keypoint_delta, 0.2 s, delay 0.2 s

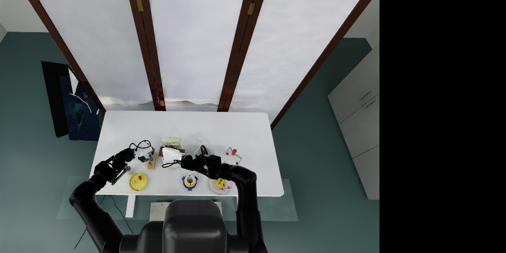R -90 1116 444, -2 97 24, -100 -3 4, 15, tips -52 130 176, -58 171 194, -58 128 143, -77 133 132, -96 140 122. L -220 1189 456, 30 94 -17, 57 -3 82, 31, tips 38 113 198, 41 178 210, 43 126 150, 64 130 145, 85 133 139. Camera 1269, 1 87 49, 100 -1 0

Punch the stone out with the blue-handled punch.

R500500500516501499485500500t500498501i500503500 L500500500482500475517499526t500507499i500492499
